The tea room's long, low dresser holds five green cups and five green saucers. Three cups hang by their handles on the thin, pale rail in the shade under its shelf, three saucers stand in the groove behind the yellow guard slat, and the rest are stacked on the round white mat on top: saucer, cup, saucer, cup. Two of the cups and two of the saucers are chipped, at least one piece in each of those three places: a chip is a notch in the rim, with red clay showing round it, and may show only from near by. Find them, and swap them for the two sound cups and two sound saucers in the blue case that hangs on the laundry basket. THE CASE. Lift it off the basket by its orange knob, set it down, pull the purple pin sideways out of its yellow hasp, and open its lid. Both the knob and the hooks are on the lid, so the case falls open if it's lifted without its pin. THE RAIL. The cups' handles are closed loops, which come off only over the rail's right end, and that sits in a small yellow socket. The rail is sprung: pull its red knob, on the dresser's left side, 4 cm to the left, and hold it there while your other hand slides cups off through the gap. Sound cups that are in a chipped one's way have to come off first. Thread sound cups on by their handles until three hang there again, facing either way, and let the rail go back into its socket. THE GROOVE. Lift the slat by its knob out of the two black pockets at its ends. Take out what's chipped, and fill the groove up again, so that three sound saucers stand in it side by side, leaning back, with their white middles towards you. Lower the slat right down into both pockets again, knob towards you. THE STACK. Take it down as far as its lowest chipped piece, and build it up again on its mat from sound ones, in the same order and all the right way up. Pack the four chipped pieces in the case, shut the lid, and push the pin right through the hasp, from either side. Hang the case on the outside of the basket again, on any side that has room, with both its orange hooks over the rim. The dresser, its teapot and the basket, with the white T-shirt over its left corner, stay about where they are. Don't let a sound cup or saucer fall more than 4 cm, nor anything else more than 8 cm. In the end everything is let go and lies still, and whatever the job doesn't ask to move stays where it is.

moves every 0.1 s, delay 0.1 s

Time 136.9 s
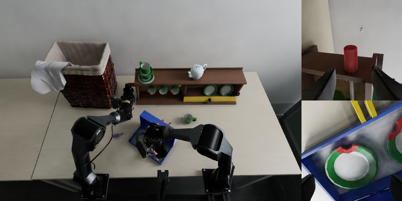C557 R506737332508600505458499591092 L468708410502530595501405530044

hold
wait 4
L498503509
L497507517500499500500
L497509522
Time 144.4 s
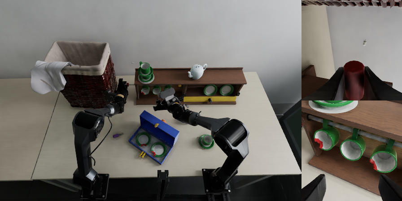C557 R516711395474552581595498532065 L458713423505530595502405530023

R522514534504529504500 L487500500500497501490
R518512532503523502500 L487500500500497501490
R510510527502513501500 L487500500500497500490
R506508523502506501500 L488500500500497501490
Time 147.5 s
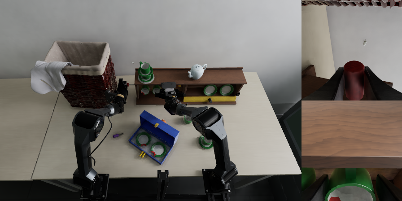C557 R525722419502546589600500497055 L458713423505530595502405530023

R499503499499499500485 L487500500500496500490
R499502499499500501492 L487500500500497501490
R499502499499500501492 L488500500500497501490
R499502499499499500492 L488500500500497500490
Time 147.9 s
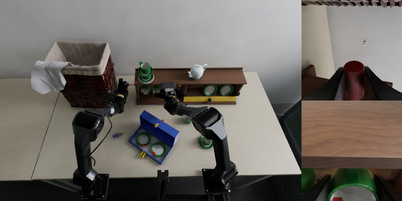C557 R525722419502546589600501497051 L458713423505530595502405530023

R499502499 L487500500500497501490
R499502499 L487500500500496501490
R499502499 L487500500500496501490
R499502499 L488500500500497501490
L488500500500497501490
L488500500500497501490
L488500500500497501490
L487500500500496501490
L487500500500497501490
L488500500500497501490
L488500500500497501490
L487500500500497501490
R506498498 L487500500500497501490
R511494496 L487500500500496500490
R520495496 L488500500500497501490
R527497497 L488500500500497501490
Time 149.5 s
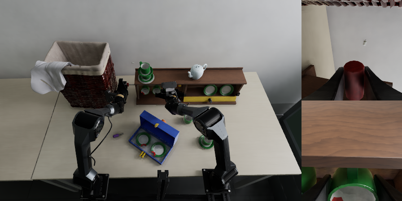C557 R526722418500547588600501499051 L458713423505530595502405530023

R528497498 L487500500500497501490
R525497499 L488500500500497501490
R515498492 L487500500500496500490
R506495485 L487500500500497501490
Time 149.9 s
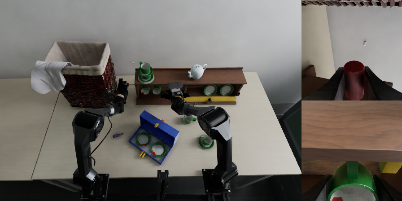C557 R533724417501549587600500499051 L458713423505530595502405530023

R500489475504501500490 L488500500500497501490
R498486468505500500490 L488500500500497501490
R493480468504492496490 L488500500500497501490
R490475472504484492490 L487500500500496501490
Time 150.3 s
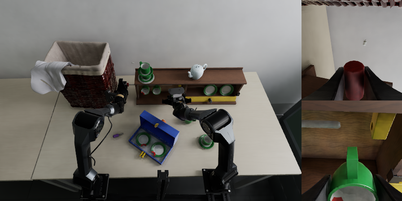C557 R534726407499552586600500501051 L458713423505530595502405530023

R482468474503473488490 L487500500500496501490
R475465473502466485490 L487500500500497501490
R469464471502462482490 L488500500500497501490
R468463471503461481490 L488500500500497501490
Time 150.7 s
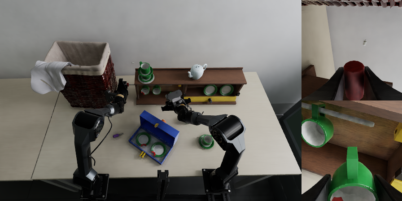C557 R527719397479554581594489532051 L458713423505530595502405530023

R465464469503461480490 L487500500500497501490
R462464468504461480490 L487500500500496500490
R458462467506460480490 L487500500500496500490
R456462465506461480490 L487500500500497501490
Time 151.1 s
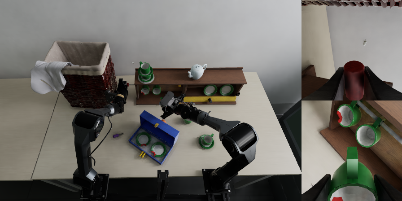C557 R516711385457562565565472570051 L458713423505530595502405530023

R455467462506461478490 L488500500500497501490
R455470460506462477490 L487500500500496500490
R455477458506462477490 L487500500500497501490
R455483458507462476490 L487500500500497501490
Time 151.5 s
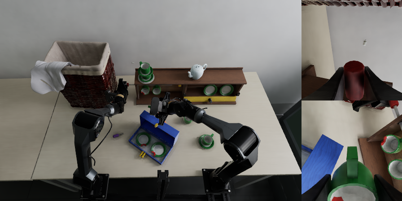C557 R503703371449574544518459589051 L458713423505530595502405530023

R459496459507462475490 L487500500500496500490
R462505459506463474490 L487500500500496501490
R467516462506463474490 L488500500500497501490
R472524466507464474490 L488500500500497501490
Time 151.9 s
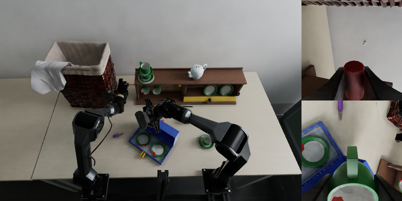C557 R491704356458587526466458584051 L458713423505530595502405530023

R479533474507464475490 L487500500500497501490
R484538481507464475490 L487500500500497501490
R489543490506464476490 L487500500500496500490
R494545497505464476490 L487500500500496500490
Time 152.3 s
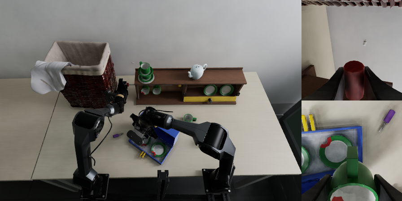C557 R486717346480596517424474559051 L458713423505530595502405530023

R497541504504467480490 L487500500500497501490
R499536507503470483490 L488500500500497501490
R499524508503477488490 L488500500500497501490
R497515507503483492490 L487500500500497501490
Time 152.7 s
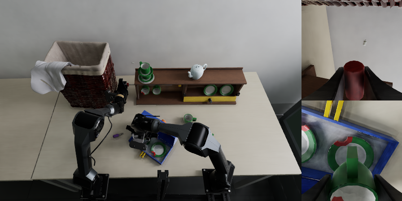C557 R487732347499599515404495527051 L458713423505530595502405530023

R495504505502490498490 L487500500500496501490
R493499503502495501490 L488500500500496500490
R491496502502497503490 L488500500500497501490
R491496501502498503490 L488500500500497501490
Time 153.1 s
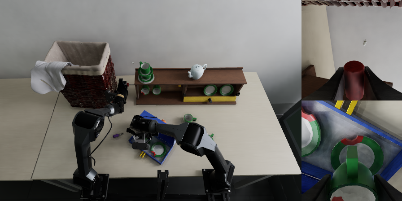C557 R488735348504599516402501517051 L458713423505530595502405530023

R491496502501498503490 L488500500500497501490
R492496502501499503490 L487500500500497501490
R493496501501499503490 L487500500500497501490
R495498500 L488500500500496500490
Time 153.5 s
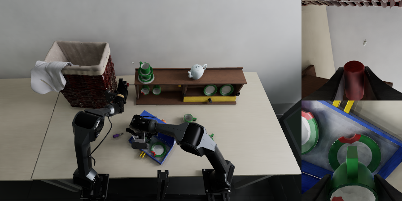C557 R487735349503599516401500517051 L458713423505530595502405530023

R496498500 L488500500500496500490
R497498500 L488500500500497501490
R498498500 L488500500500497501490
R498499500 L487500500500497501490
L487500500500497501490
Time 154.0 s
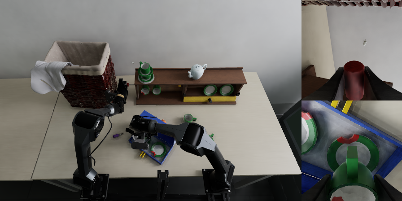C557 R486735349502599516401500516051 L458713423505530595502405530023

L487500500500496500490
L487500500500496500490
L488500500500497501490
R499507499 L487500500500497501490
R498514499 L487500500500497501490
R498518499 L488500500500496500490
R501522498 L488500500500497500490
R504521498 L488500500500497501490
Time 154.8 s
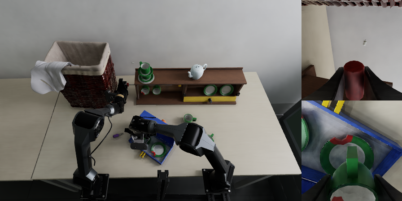C557 R484737349500598517401497515051 L458713423505530595502405530023

R505519498 L488500500500496501490
R505514498 L487500500500497501490
R505510499 L487500500500497501490
R505508499 L488500500500496500490
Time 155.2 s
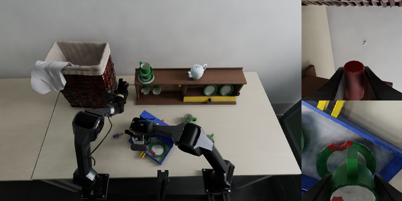C557 R484740349500599517401497515051 L458713423505530595502405530023

R505507499 L488500500500496500490
R505507499 L487500500500497501490
R505507499 L487500500500497501490
R505506499 L487500500500496500490
R503504499 L488500500500497500490
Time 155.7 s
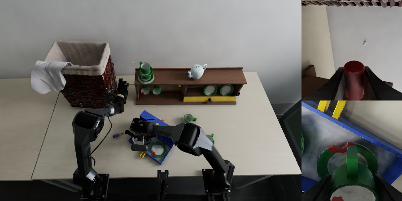C557 R485741349501599516401498516051 L458713423505530595502405530023

R502502500 L488500500500497501490
L487500500500496500490
L488500500500497500490
L488500500500497501490
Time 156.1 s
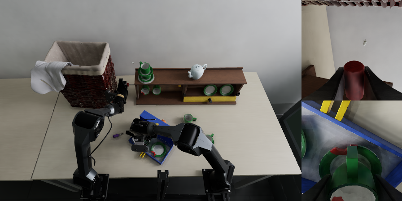C557 R486742349502599516401499516051 L458713423505530595502405530023

L488500500500496500490
R500499500500499500514 L488500500500497501490
R500499500500499500514 L488500500500497501490
R500499500500500500510 L487500500500496500490
L487500500500496501490
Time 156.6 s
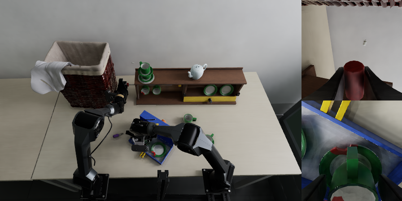C557 R486742349502599516401499516064 L458713423505530595502405530023

L488500500500497501490
L488500500500497501490
L488500500500497500490
R499487498 L488500500500497501490
R499474495 L487500500500496501490
R497462494500502502500 L487500500500496500490
R496454493499505505500 L488500500500497501490
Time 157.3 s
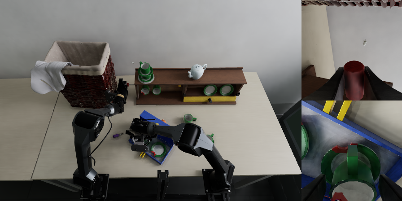C557 R485739348502599517401499516065 L458713423505530595502405530023

R494455495498515513500 L488500500500497501490
R492460496496523521500 L487500500500497501490
R489462499495530527500 L487500500500497501490
R488464504494533530500 L488500500500496500490
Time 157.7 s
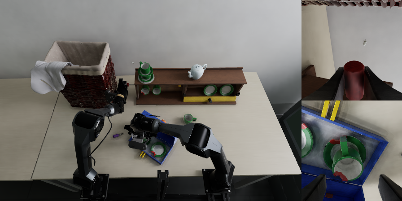C557 R484725346491598516406486530065 L458713423505530595502405530023

R488464510493535531500 L487500500500496500490
R489463515492535531500 L487500500500497501490
R491464521492535532500 L487500500500497501490
R492465525492535532500 L488500500500496500490
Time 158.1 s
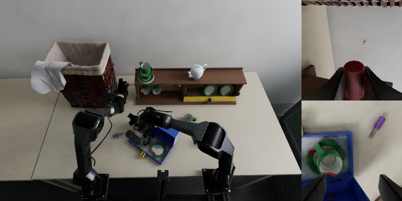C557 R481715349466592518432462563065 L458713423505530595502405530023

R496468530492535533500 L488500500500496500490
R499470534492535533500 L488500500500497501490
R505473539493535533500 L488500500500497501490
R510475542493535533500 L487500500500497501490
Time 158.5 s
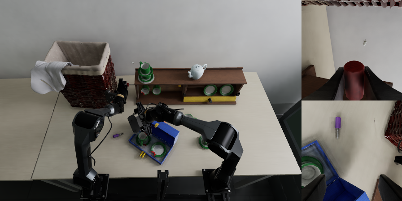C557 R480706358446579529475453585065 L458713423505530595502405530023

R516480545494535532500 L487500500500496500490
R520483547495536531500 L487500500500496500490
R523487548496537530500 L488500500500497501490
R526490548497538528500 L488500500500497501490
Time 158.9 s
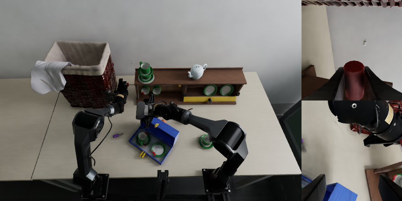C557 R485703371437563547524459588065 L458713423505530595502405530023

R529495548498539526500 L487500500500497501490
R531500547498540524500 L487500500500496500490
R531509545497541521500 L487500500500496500490
R531514542497540518500 L488500500500497501490
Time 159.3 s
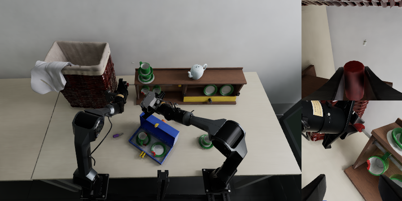C557 R492702386447548570568475569065 L458713423505530595502405530023

R529520537498540516500 L488500500500497501490
R527521535499539515500 L487500500500497500490
R522521530500538515500 L487500500500496500490
R520522527501536514500 L487500500500496500490
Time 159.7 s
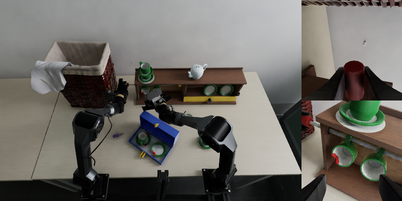C557 R501710398475543586594489533065 L458713423505530595502405530023

R516520525502530511500 L488500500500497501490
R514517525502524509500 L488500500500497501490
R509511523502514506500 L488500500500497500490
R505506520501507504500 L487500500500496500490
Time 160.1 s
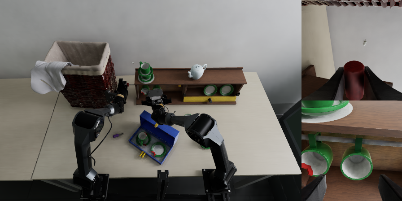C557 R505718406498541591600499503065 L458713423505530595502405530023

R503502514501504502500 L487500500500496500490
R503499510501503501500 L487500500500497501490
R502499506 L488500500500497501490
R503498504 L488500500500496500490
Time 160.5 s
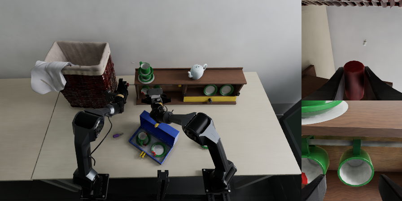C557 R505719409500541591600501499065 L458713423505530595502405530023

R503498504 L488500500500497500490
R503498504 L488500500500497501490
R503498503 L487500500500496500490
R502499502 L487500500500496500490
